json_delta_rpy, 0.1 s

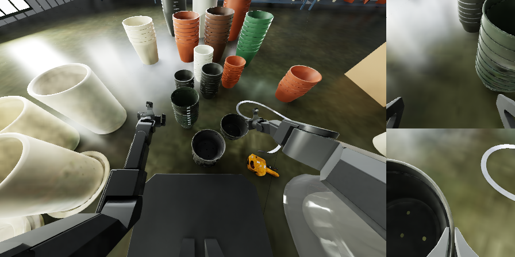R 667 -365 231, 69 16 -71, 24 -97 1, 6. L 615 263 374, 85 7 -52, 0 -99 -14, 99. Base. Camera 218 24 897, 50 1 -86, 1 -100 -1

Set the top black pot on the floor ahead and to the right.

{"right": {"position": {"x": 0.1, "y": 0.0, "z": -2.8}, "grip": 0.00}, "left": {"position": {"x": 0.0, "y": 0.0, "z": -2.8}}}
